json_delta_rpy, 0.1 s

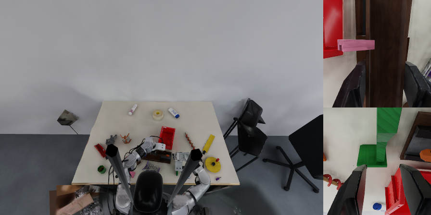R 322 -154 80, 34 0 -94, 1 100 1, 36. L 348 7 79, -2 -24 -97, -100 8 0, 37. Camera -49 -47 1061, 65 3 -76, 6 -100 1

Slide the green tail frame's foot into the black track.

{"right": {"position": {"x": 1.9, "y": -0.5, "z": -6.7}, "rotation": {"roll": -0.2, "pitch": 0.1, "yaw": 0.2}, "grip": 0.44}, "left": {"grip": 0.00}}
